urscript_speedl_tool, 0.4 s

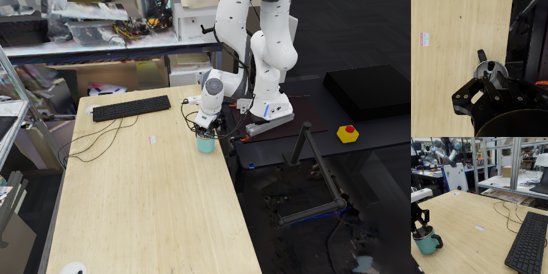R 8 937 963, -8 96 28, 96 0 28, 31. Camera 1050, 0 71 70, 100 0 0

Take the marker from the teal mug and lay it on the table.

speedl(in_tool([-0.004, 0.000, 0.028, 0.00, 0.00, 0.00]), a=5)
rq_move(164)
